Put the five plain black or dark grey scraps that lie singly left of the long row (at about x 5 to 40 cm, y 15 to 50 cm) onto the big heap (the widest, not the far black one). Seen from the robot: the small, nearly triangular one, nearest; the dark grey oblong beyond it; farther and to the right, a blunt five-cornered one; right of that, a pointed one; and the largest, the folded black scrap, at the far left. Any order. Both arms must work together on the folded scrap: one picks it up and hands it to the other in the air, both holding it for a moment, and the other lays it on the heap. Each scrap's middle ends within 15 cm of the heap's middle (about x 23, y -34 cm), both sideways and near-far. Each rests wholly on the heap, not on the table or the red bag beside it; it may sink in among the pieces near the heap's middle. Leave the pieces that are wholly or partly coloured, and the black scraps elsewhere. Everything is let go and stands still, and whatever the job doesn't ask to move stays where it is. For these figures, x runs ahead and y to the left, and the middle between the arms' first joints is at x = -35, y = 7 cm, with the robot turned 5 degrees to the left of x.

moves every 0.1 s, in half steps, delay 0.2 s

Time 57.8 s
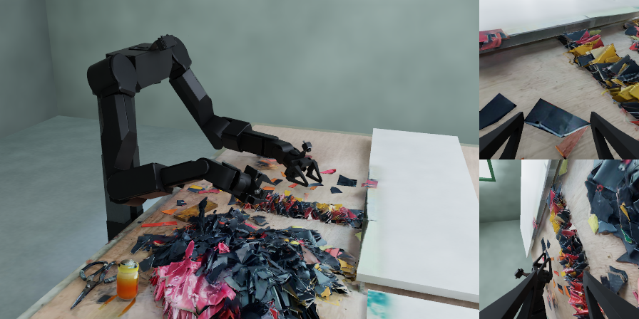C520 R524669643579546541461589476050e413661635 L566691713558543431426492434071e485666802

R530498583502484493500 L494446494491526488490
R532494582501484491500 L494454496492526490490
R533496580501484491500 L496460499492526490490
R533504580502484493500 L496462499492526490490
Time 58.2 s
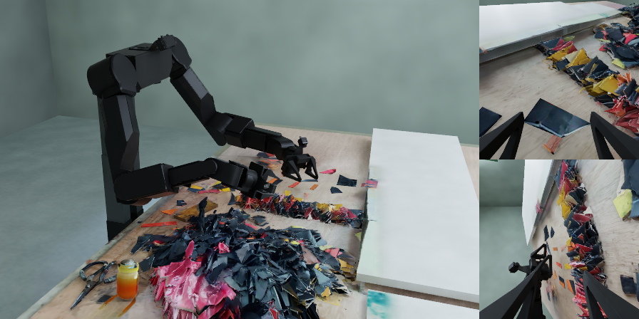C520 R528670657575543550468590472050e417664639 L561686711544537418414492450071e487663807

R532504576502484495500 L494464500493524492490
R532504578502484495500 L492464496493524492490
R534504577502484493500 L490464495492526490490
R532504578502484495500 L494464496493524492490
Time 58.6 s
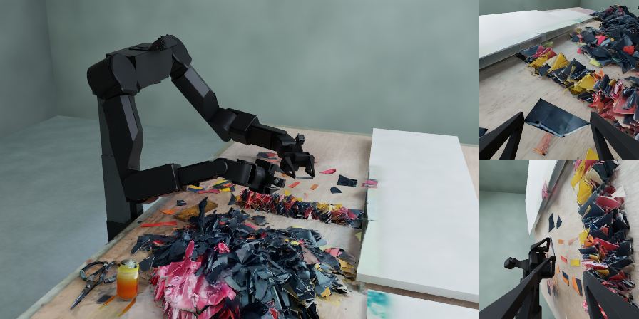C520 R533671671572539558475592470050e423665644 L557683711529531410406492467071e491659810

R533506580502484495500 L495466498495524491490
R534506577502484493500 L492468495494526489490
R533508573502484495500 L494472494494524489490
R532508571501484496500 L495474491495522491490
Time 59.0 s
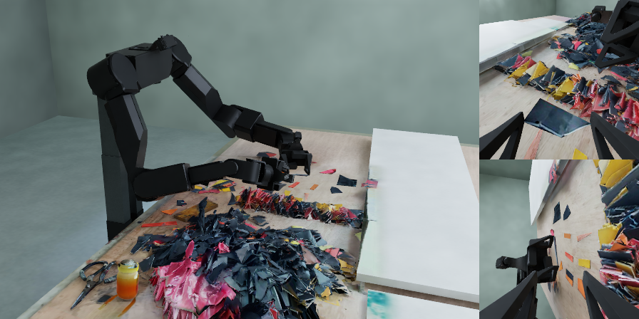C520 R539672685567535566483593468050e431665649 L551680709510524404401493488071e496654809

R531508563501486496500 L497476491495520493490
R529504556501490497500 L497476486495518493490
R523504547501492497500 L499476485495516493490
R519502540501492497500 L498474482496514495490
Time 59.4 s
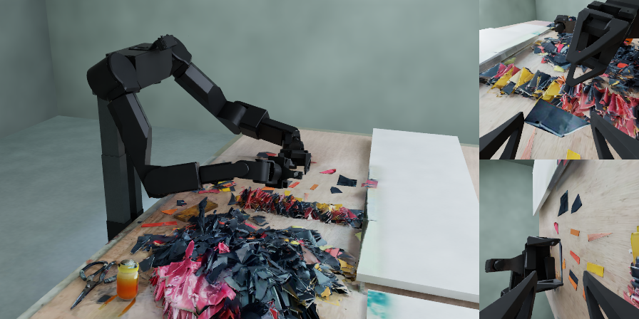C520 R544675697561532572489594467050e438665654 L548679709496521402400496503071e501649807

R516502532501494497500 L500476481496510495490
R515498529499494498500 L503478484497510492490
R514498527499494498500 L501478485498510494490
R514496527501494496500 L503476484496508495490
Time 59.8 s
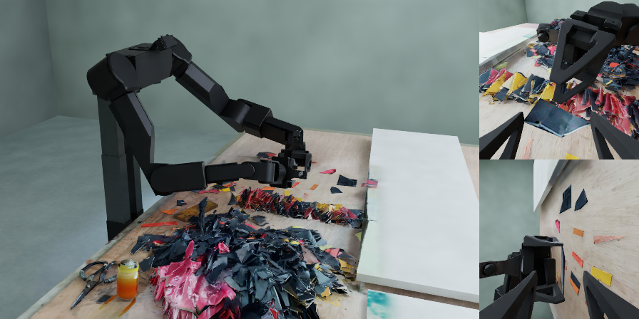C520 R547676702559532574492594467050e441664656 L547678708489519402401497510071e504647804

R514496527 L503474484495508493490
R512498528502496499500 L501478485498508494490
R510496526 L503476486498506494490
R509490520 L504476488496506495490
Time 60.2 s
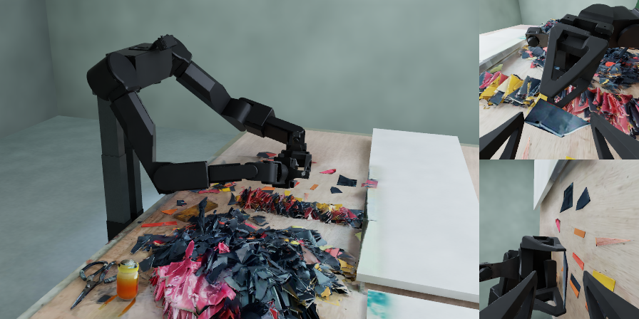C520 R549677704557531576493594467050e444663657 L546679707485518403401497515071e506645802

R506490517 L502478489496504495490
R505490513 L505478490
R505490515 L502476489498504494490
R505490515 L503478490
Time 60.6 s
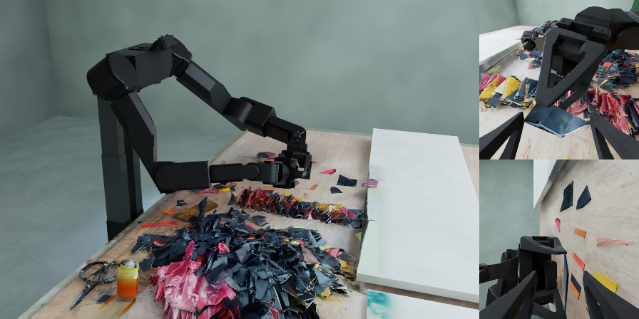C520 R549678705557531576493594467050e445663658 L546678706484518403401498516071e507644801

R505492513 L502484493
R502494506 L499494496
L497500499
hold
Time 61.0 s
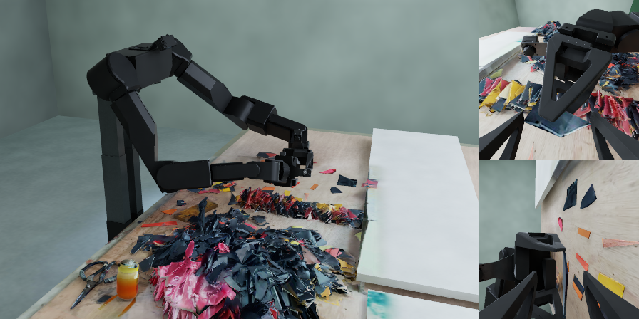C520 R550677707556530577494594467050e445663659 L547676705483518403401500517071e507643801

hold
hold
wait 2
R500500500499498498460
R500500500499498498460
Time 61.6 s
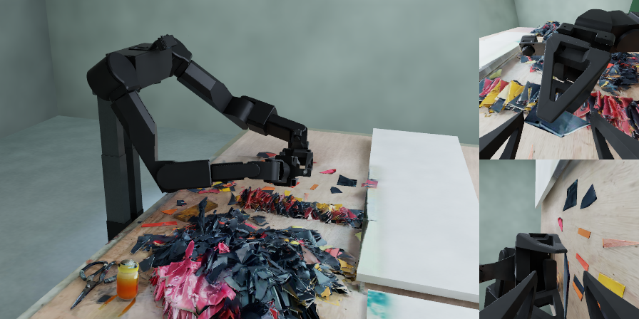C520 R550676707556530577494594467050e445663659 L547676705483518403401500517071e507643801

R499502498498500501464
R499504498499500503484
hold
hold
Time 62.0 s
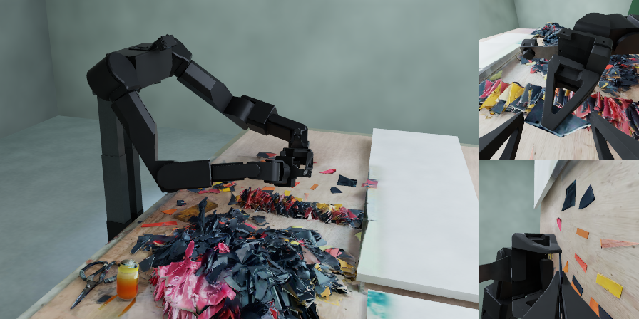C520 R550677707556531577494594467001e446662659 L547675705483517403402500517071e508642801

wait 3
L498502501501498502518
L498502501501498502518
L500494500498500501517
R501496497
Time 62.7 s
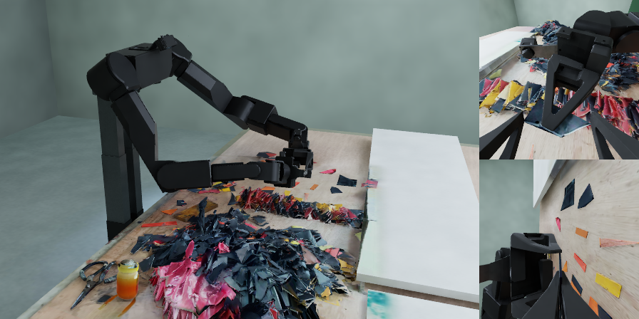C520 R550678707556531577493594466001e446662659 L547676705483519403402500517078e508642801

R501496497
R501496497
hold
L502498506501492502500
L504496511501484502500
R494494489 L504494522503476503500
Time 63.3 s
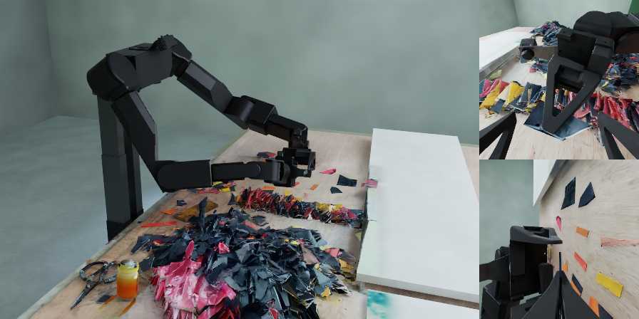C520 R550677707555531577494594466001e446662659 L547675705484519403401500517088e507643801

R487488477 L511494536506468504500
R479482452498504501500 L519488542505466502500
R471484425498510505500 L523486541505466502500
R476492439499508503500 L525486534504478499500
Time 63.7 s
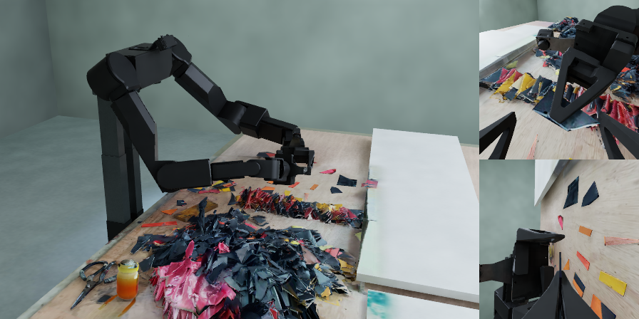C520 R549676708555531578495594466001e446662659 L549675707499522402400496501088e501649807

R476502445499510504500 L520492531502482499500
R474506446500510511500 L522496520503480501500
R469496432499512509500 L520498520503478503500
R478500440498510505500 L511500513503486501500
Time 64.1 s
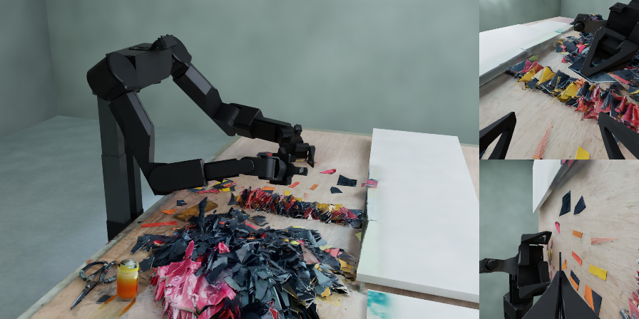C520 R547672695559534573491593465001e441662652 L553674712516526405402495482089e495654813

R480504444498510505500 L512496510501486502500
R476508445500510511500 L522500513503480503500
R473502431500512511500 L526504518503476503500
R480506439498510507500 L509500507501488502500
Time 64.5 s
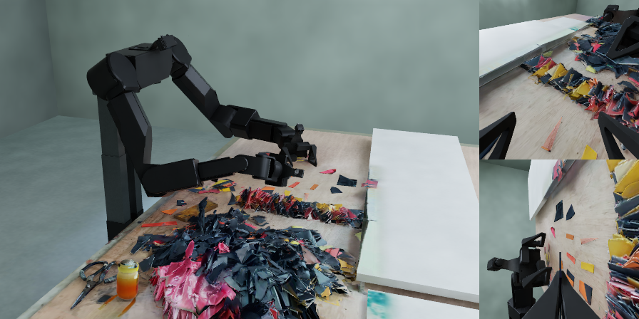C520 R544670685562538569484592464001e437661647 L557675714528528408405495470089e492656815

R481508443498510507500 L510502503501488502500
R479508442499510509500 L522506507503480501500
R475502426497512510500 L522510509503476503500
R480506439496510508500 L508508504501488504500
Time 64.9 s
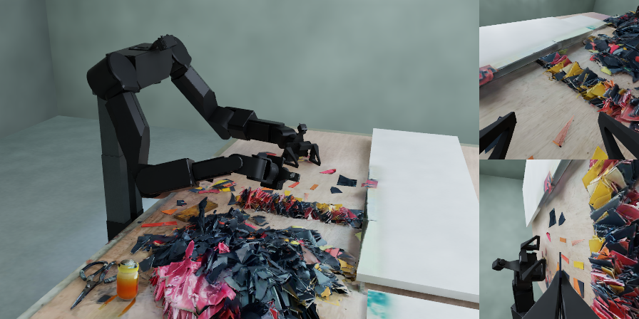C520 R541669674564542564477591464001e433659642 L562676718541531414411493455089e489658815

R483504442498510505500 L509504501501488502500
R483504440498510507500 L522508509504480501500
R482502426499512509500 L522512507503476503500
R485504440498510507500 L509508501501488504500
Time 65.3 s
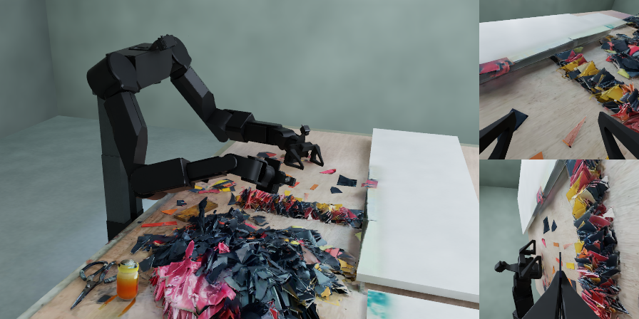C520 R538669662566546559470589464001e430657638 L566677719551534421418493444089e487661813

R488502438498510507500 L509508501501488504500
R488502436499512509500 L522510509505480502500
R485500412497516510500 L524512506505476502500
R489502429498512505500 L510510498501488502500
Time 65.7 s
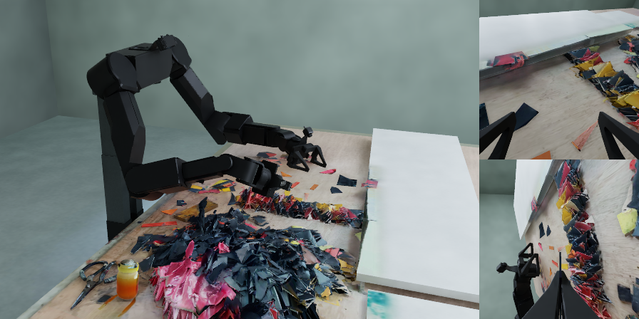C520 R535668653567550555465587465001e427655634 L570680721560537429426493433089e486663810

R490506436498512507500 L511512500501488502500
R488510432499512509500 L521520511504478505500
R486508414498514511500 L522522507504476505500e490516461
R487506428496512508500 L510520498504486505500
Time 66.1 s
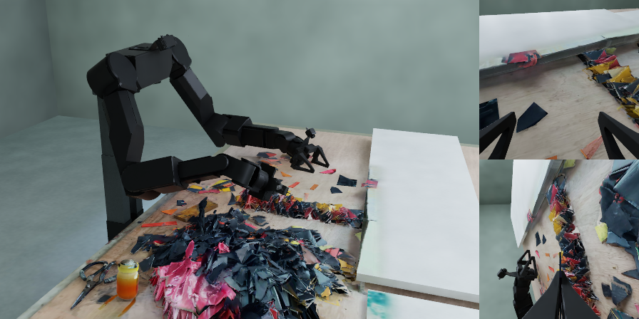C520 R533668642569553549459585466001e425653630 L574680722568539438435495425089e485664806

R488506432498512507500 L512524504502484506500
R486512431499512509500 L522528513506478504500
R484512410498516511500 L522532509505476507500
R487508428496514508500 L513518500502486506500
